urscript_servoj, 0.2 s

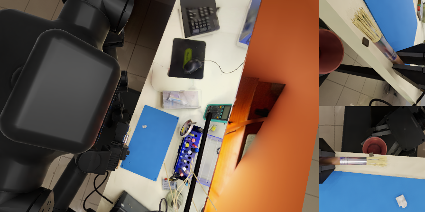R joints 5 -43 78 -131 57 75 59, 87 -118 23, -1 10 -99, 100 7 0, 14. L joints 21 18 -57 -60 -8 -26 12, 59 -45 -83, 49 -71 -50, -82 -57 0, 53. Camera 237 -18 952, -6 16 -99, 94 33 0
servoj([0.0925, -0.7505, 1.3546, -2.2932, 0.9869, 1.3128, 1.0301]) # right
rq_move(223) # right
servoj([0.3680, 0.3181, -1.0032, -1.0533, -0.1399, -0.4601, 0.2106]) # left
rq_move(127) # left

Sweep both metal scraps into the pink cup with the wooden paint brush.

servoj([0.1215, -0.7366, 1.3718, -2.2870, 1.0632, 1.3341, 1.0554]) # right
rq_move(255) # right
rq_move(164) # left
